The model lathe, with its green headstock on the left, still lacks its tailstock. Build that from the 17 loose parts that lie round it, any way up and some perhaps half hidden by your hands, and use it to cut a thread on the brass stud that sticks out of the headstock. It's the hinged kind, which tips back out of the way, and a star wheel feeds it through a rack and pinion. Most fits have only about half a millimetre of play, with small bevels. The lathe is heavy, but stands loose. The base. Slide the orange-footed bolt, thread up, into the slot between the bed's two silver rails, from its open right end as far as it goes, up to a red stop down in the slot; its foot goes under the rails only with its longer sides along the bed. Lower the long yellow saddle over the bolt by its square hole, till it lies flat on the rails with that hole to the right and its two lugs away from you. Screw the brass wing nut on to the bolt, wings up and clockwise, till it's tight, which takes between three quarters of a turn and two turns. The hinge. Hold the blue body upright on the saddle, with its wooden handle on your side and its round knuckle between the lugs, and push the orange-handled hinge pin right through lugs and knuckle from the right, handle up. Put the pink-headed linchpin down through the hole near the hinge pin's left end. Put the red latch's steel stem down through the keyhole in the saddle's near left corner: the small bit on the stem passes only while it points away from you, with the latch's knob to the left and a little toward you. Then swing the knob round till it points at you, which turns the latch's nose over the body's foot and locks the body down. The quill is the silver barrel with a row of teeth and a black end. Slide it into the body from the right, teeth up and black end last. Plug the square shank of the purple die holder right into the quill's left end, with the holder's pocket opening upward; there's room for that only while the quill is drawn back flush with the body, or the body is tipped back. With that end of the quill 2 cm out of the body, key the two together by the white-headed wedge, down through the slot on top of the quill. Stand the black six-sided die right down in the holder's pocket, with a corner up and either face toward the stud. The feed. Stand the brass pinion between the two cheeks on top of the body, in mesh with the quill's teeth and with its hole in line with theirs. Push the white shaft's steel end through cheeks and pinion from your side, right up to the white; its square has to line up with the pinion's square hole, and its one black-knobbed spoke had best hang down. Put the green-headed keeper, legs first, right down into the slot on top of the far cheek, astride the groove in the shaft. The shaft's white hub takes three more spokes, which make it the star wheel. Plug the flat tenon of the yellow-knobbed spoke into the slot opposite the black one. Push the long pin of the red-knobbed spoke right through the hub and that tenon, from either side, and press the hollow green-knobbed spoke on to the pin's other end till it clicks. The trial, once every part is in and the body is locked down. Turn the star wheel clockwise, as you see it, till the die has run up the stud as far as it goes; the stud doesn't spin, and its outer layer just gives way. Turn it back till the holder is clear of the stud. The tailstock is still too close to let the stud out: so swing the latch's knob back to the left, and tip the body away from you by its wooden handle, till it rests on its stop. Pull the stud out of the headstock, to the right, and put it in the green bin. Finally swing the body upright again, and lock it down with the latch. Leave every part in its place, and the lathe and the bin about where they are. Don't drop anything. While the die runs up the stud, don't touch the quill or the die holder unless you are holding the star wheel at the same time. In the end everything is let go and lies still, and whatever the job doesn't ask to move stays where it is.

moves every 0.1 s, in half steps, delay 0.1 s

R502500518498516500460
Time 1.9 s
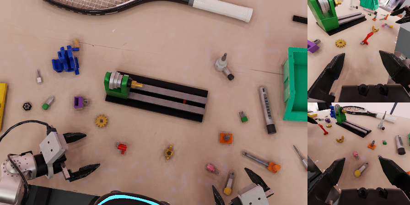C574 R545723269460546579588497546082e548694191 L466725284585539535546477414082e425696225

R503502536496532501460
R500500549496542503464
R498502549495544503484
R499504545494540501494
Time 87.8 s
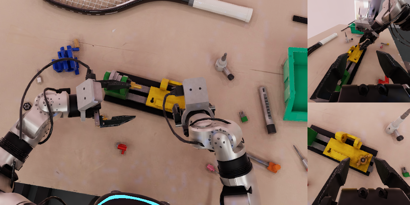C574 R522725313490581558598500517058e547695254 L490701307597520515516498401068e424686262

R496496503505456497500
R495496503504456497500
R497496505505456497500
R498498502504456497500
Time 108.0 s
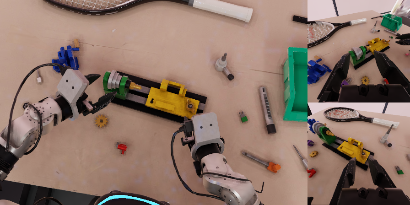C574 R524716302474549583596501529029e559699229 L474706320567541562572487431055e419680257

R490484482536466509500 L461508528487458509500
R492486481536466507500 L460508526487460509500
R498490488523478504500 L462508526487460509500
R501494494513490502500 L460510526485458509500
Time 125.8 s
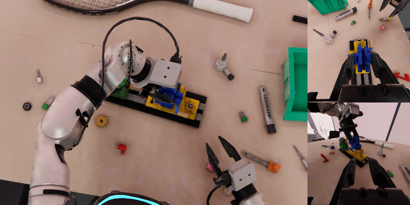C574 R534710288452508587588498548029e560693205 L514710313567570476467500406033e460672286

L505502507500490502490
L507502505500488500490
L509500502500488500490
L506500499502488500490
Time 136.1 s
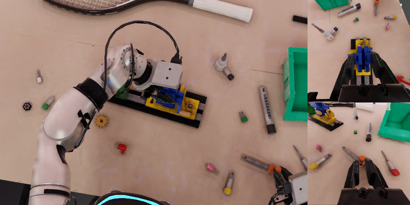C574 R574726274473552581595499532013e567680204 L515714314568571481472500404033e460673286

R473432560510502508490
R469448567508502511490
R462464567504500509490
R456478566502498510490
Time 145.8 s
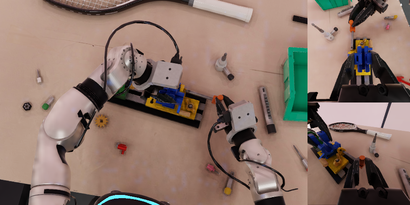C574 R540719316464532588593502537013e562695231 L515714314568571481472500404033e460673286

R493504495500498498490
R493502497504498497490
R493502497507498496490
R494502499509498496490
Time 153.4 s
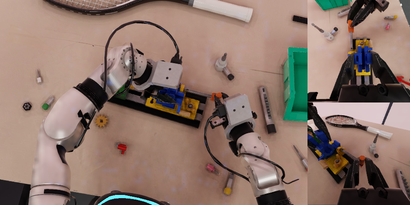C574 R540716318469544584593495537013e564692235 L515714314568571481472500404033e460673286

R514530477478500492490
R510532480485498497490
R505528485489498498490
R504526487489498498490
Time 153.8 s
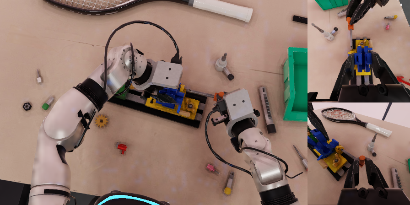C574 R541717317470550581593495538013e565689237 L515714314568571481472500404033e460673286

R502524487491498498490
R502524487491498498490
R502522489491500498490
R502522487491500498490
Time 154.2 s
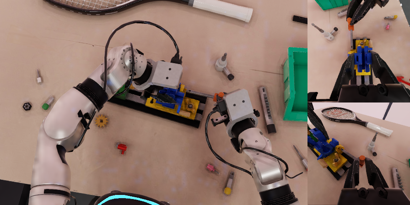C574 R541718317470550581593495538013e565689237 L515714314568571481472500404033e460673286

R502522487491498498490
R502518489494498499490
R502516491494498499490
R503514493
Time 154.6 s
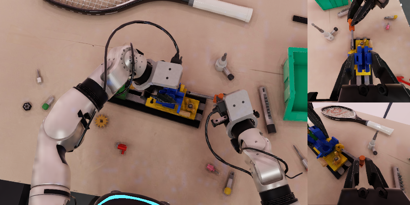C574 R541719316470552580592496538013e565689237 L515714314568571481472500404033e460673286

hold
hold
hold
hold
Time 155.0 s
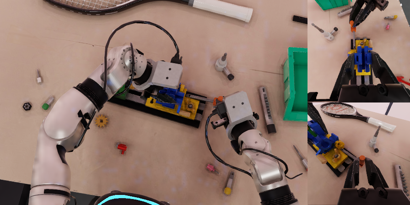C574 R541721315470553579592496538013e565690236 L515714314568571481472500404033e460673286

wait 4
R498492500502502502490
R496488501505502505490
R494484499507502507490
R494484499510502508490
R494486499505502507490
R494490501503502505490
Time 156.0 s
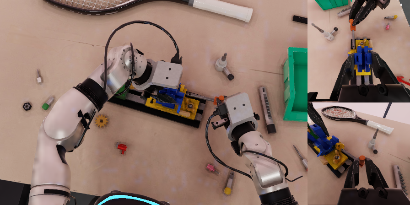C574 R541719315470549582593496537013e565690235 L515714314568571481472500404033e460673286

R494496499
R494498499
R494498499
R494498499
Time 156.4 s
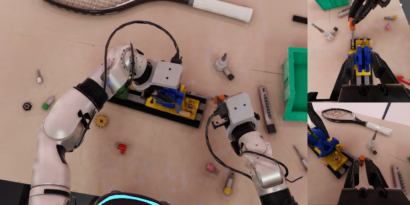C574 R541718315470549582593496536013e565690235 L515714314568571481472500404033e460673286

R496500499
R496500499
hold
hold
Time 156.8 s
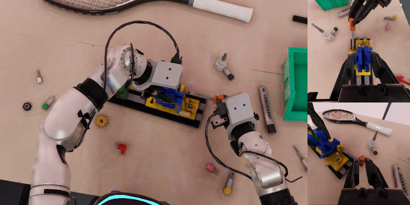C574 R540718315469548582593497536013e565690235 L515714314568571481472500404033e460673286

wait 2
R494500499500500502490
R488498500501500504490
R486498501503500505490
R492498502
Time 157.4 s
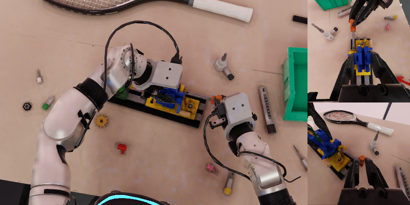C574 R539718315469548582593499536013e565691235 L515714314568571481472500404033e460673286

hold
R498496502
R498496500
R498496500
R498496502
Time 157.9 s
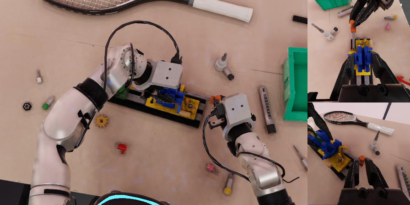C574 R539718315469547583593500536013e565691235 L515714314568571481472500404033e460673286

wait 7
R496498503
R495498503500502498490
R495500503
R494502499
R491504498
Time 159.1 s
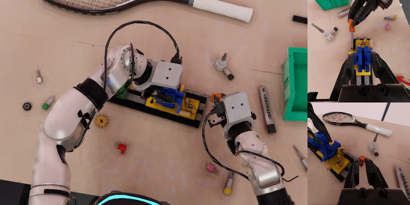C574 R539717316471547583594498534013e564691235 L515714314568571481472500404033e460673286

R489504498
R487504498
R484504499
R482502500
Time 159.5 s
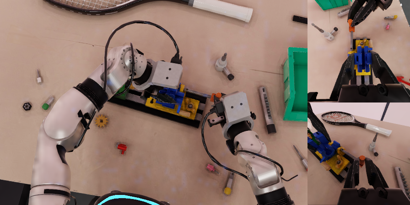C574 R539718316472547584594497533013e564691236 L515714314568571481472500404033e460673286

R479502498
R500500500500500500490
hold
hold
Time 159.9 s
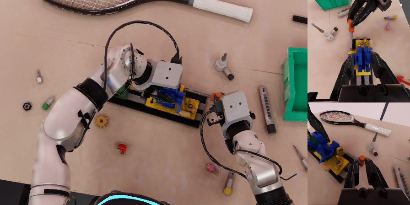C574 R539718317473547584595497532013e564692236 L515714314568571481472500404033e460673286

hold
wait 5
R498496498505500493490
R497494496508500488490
R499496494508500488490
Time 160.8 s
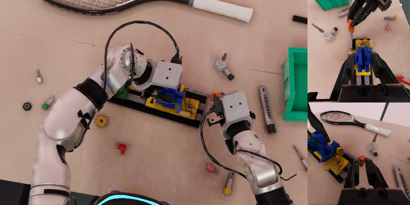C574 R539717317473547584594495532013e564692236 L515714314568571481472500404033e460673286

R501504494505500493490
R500510492
R498516492
R498514492
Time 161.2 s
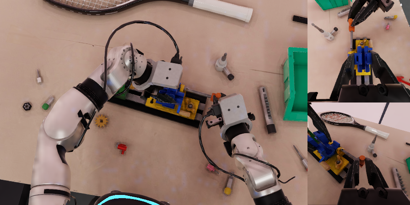C574 R539717316475544586594492532013e564692235 L515714314568571481472500404033e460673286

R499514494
R499514494
R499514494
R499514494
R499514494
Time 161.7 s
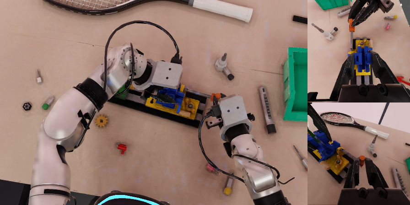C574 R539717316475544586594491532013e564692234 L515714314568571481472500404033e460673286

R499510494
R499506496
R502504498
R502504498
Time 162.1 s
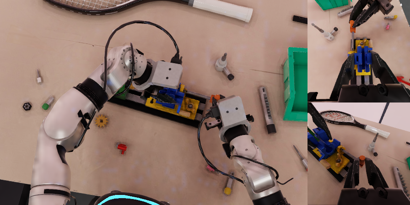C574 R538718315475545586594491532013e564692234 L515714314568571481472500404033e460673286

R502504498
R502504498
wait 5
R500504500
R498504500496500499490
R498504500
R498504500
R498504500
hold
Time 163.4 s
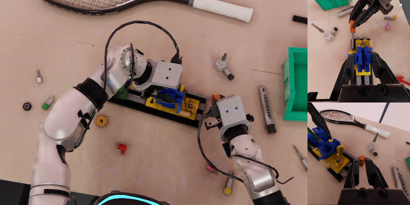C574 R539718315475545586594490532013e564692234 L515714314568571481472500404033e460673286

R496504501
R492504502
R490504502
R500500500
R500500500
R500500498
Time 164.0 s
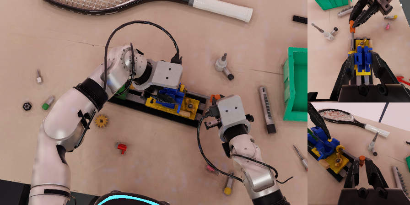C574 R538718315476546585594490532013e564692235 L515714314568571481472500404033e460673286

R502498500
hold
hold
hold
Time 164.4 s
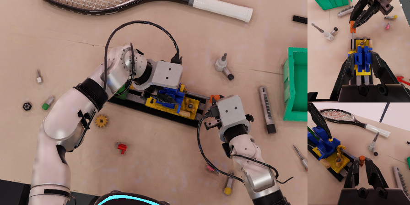C574 R538718315475546585594490533013e564692234 L515714314568571481472500404033e460673286

hold
hold
hold
R504500501501502504490
R509500502500502508490
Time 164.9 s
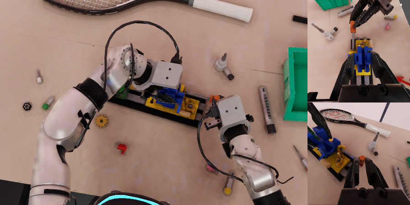C574 R538718315475546585594491533013e564692234 L515714314568571481472500404033e460673286

R507500503500502508490
R507500503
R503498504
R499496504
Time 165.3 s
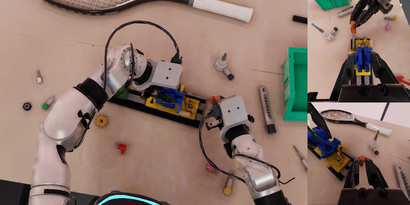C574 R539719315473547584594494533013e564692234 L515714314568571481472500404033e460673286

R497496505
R495496505
R493496505
R491496506
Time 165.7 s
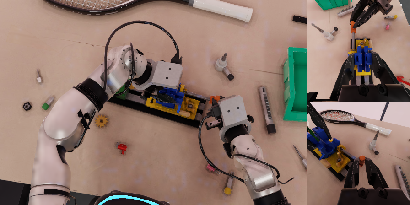C574 R538719315474546585595494532013e564692234 L515714314568571481472500404033e460673286

R489498506
R500500500500500500490
hold
hold
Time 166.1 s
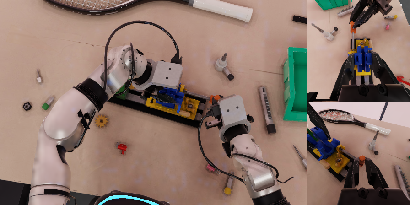C574 R539719315475547585595494532013e564693235 L515714314568571481472500404033e460673286

hold
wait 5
R502498502501500504490
R505498503502500508490
R507500503499502506490
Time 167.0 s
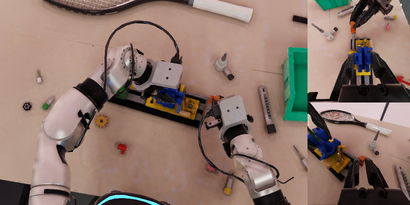C574 R538719315473546584594496533013e564692234 L515714314568571481472500404033e460673286

R507498503
R507498503
R505496503
R503496504
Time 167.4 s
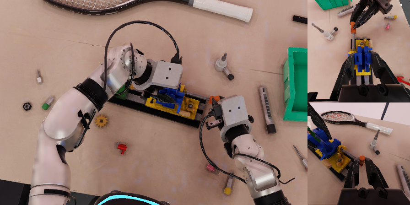C574 R538719315472546584595498532013e564693234 L515714314568571481472500404033e460673286

R501496504
R497496505
R495496505
R493496505
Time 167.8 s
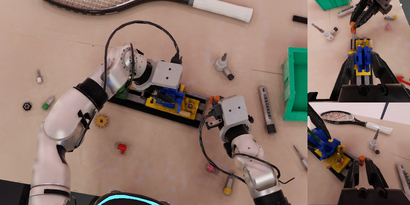C574 R538719315473547584595498532013e564693235 L515714314568571481472500404033e460673286

R491496506
R491496506
R489496504
R491496504
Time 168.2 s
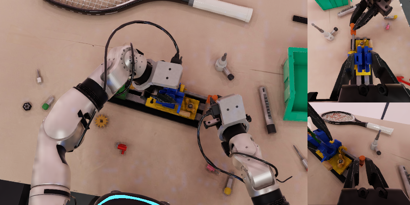C574 R537719316472546584595499532013e563693235 L515714314568571481472500404033e460673286

R491498504
R493498505
R495498505
R496498503
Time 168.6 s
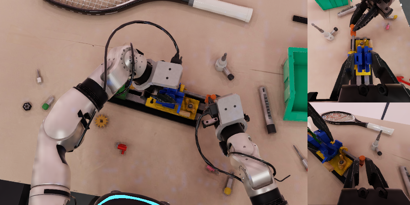C574 R536719316473546584595498532013e563693236 L515714314568571480472500404033e460673286

R498498502
R498498502
R498498502
R498498502
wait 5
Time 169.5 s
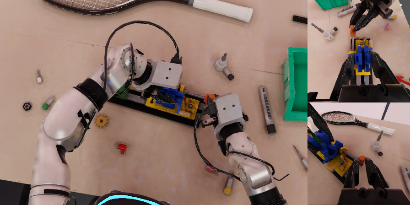C574 R535719316473546584595498532013e563694236 L515714314568571480472500404033e460673286

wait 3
L500500500500500500514
L500500500500500500513
L500500500500500500512
L502496500
L502496500
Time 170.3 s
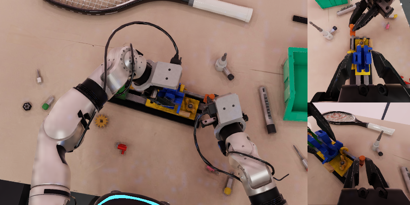C574 R535719316473546584595498532013e563694236 L515715314568571480472499404045e460674286

L502496500
L500496502
L491486504
L483476507
